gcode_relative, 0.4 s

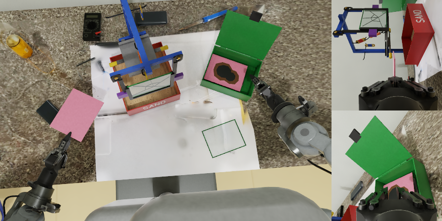R 453 -334 127, 82 25 -51, -28 -61 -74, 21. L 290 304 161, 90 -44 -6, -6 1 -100, 3. Camera 129 1 1044, 24 -2 -97, -7 -100 0

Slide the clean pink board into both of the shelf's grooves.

T1 G91 G1 X0.0 Y0.0 Z0.0 A0.0 B0.0 C0.0 S21.7
T2 G91 G1 X45.3 Y-4.5 Z21.3 A-0.9 B0.7 C-9.4 S0.0
